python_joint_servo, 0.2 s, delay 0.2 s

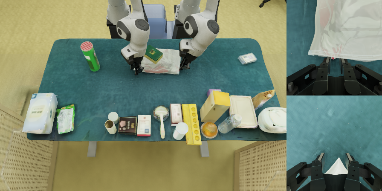R joints 9 20 6 -140 -36 160 59, 463 -126 29, 9 -15 -98, -84 -55 1, 42. L joints -10 16 0 -144 -41 157 78, 440 164 36, -2 -26 -96, -100 6 0, 20. Camera 1109 -68 957, -45 0 -89, 0 100 0
right.servo_j([0.150, 0.350, 0.103, -2.449, -0.626, 2.788, 1.037])
right.gripper.move(0.042)
left.servo_j([-0.166, 0.282, 0.003, -2.518, -0.724, 2.732, 1.359])
left.gripper.move(0.020)

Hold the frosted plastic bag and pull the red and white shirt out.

right.servo_j([0.150, 0.354, 0.100, -2.449, -0.629, 2.797, 1.043])
right.gripper.move(0.000)
left.servo_j([-0.170, 0.280, 0.006, -2.519, -0.715, 2.734, 1.344])
left.gripper.move(0.000)
